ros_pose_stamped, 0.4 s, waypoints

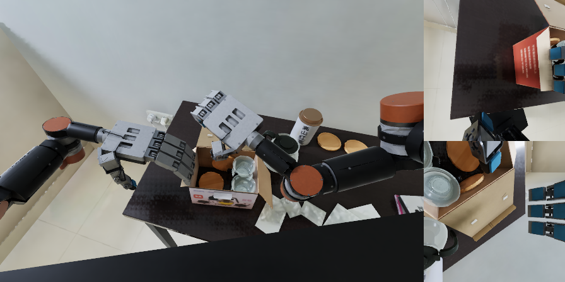R 518 -73 193, 34 -16 -93, -94 -9 -33, 73, tips -101 -53 143, -121 -143 145, -92 -158 141, -67 -177 139. L 440 140 132, -1 -1 -100, 21 -98 1, 136, tips -103 40 146, -153 198 131, -124 217 129, -89 224 132. Base. Head -8 52. Camera 129 -9 682, 61 -8 -79, -13 -99 0
right_pose: {position: {x: 0.5180, y: -0.0732, z: 0.1925}, orientation: {x: -0.716, y: 0.671, z: -0.183, w: 0.062}}
right_gripper: {position: 0.0735}
right_thumb: {thumb_x: -0.1007, thumb_y: -0.0531, thumb_z: 0.1429}
right_index: {index_x: -0.1209, index_y: -0.1427, index_z: 0.1447}
right_middle: {middle_x: -0.0924, middle_y: -0.1575, middle_z: 0.1415}
right_ring: {ring_x: -0.0669, ring_y: -0.1768, ring_z: 0.1389}
left_pose: {position: {x: 0.4397, y: 0.1404, z: 0.1316}, orientation: {x: 0.994, y: 0.108, z: -0.008, w: 0.004}}
left_gripper: {position: 0.1357}
left_thumb: {thumb_x: -0.1033, thumb_y: 0.0396, thumb_z: 0.1462}
left_index: {index_x: -0.1527, index_y: 0.1984, index_z: 0.1312}
left_middle: {middle_x: -0.1240, middle_y: 0.2170, middle_z: 0.1291}
left_ring: {ring_x: -0.0889, ring_y: 0.2245, ring_z: 0.1318}
base: {forward: 0.0000, left: 0.0000, turn_left: 0.000}
head: {pan: -0.139, tilt: 0.905}

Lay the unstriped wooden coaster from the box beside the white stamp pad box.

right_pose: {position: {x: 0.5345, y: -0.0799, z: 0.0760}, orientation: {x: -0.735, y: 0.638, z: -0.217, w: 0.079}}
right_gripper: {position: 0.1301}
right_thumb: {thumb_x: -0.1017, thumb_y: -0.0384, thumb_z: 0.1483}
right_index: {index_x: -0.1545, index_y: -0.1884, index_z: 0.1348}
right_middle: {middle_x: -0.1242, middle_y: -0.2043, middle_z: 0.1333}
right_ring: {ring_x: -0.0981, ring_y: -0.2260, ring_z: 0.1292}
left_pose: {position: {x: 0.4398, y: 0.1405, z: 0.1319}, orientation: {x: 0.994, y: 0.107, z: -0.008, w: 0.004}}
left_gripper: {position: 0.1353}
left_thumb: {thumb_x: -0.1033, thumb_y: 0.0398, thumb_z: 0.1462}
left_index: {index_x: -0.1530, index_y: 0.1987, index_z: 0.1310}
left_middle: {middle_x: -0.1238, middle_y: 0.2167, middle_z: 0.1292}
left_ring: {ring_x: -0.0886, ring_y: 0.2239, ring_z: 0.1320}
base: {forward: -0.0001, left: 0.0000, turn_left: 0.000}
head: {pan: -0.137, tilt: 0.904}
